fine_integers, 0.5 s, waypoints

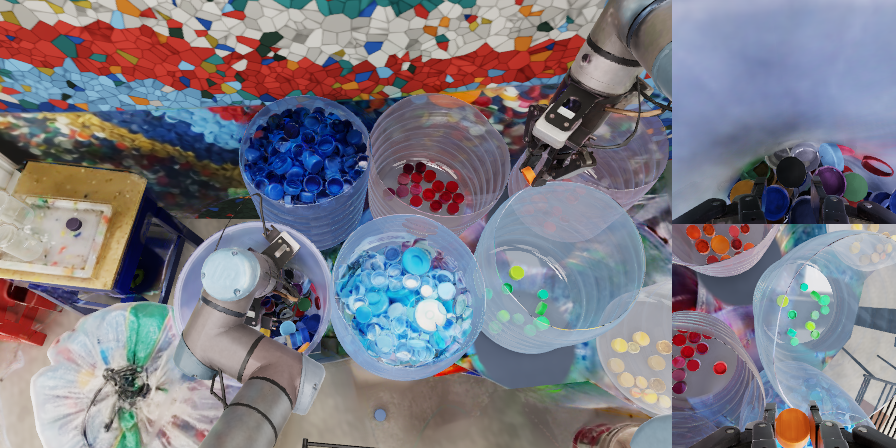R 560 -346 392, -24 19 -95, -97 -5 23, 28. L 570 100 108, 22 -16 -96, -84 -54 -10, 40. Camera 299 41 1005, 37 -9 -92, -23 -97 0
56002,-34637,39187,21985,-21449,-4760,2820,57016,9970,10799,26919,-14915,4237,3968

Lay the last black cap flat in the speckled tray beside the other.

57274,-41624,38947,20344,-21372,-1363,18,57846,9375,7671,27001,-14843,4227,3994
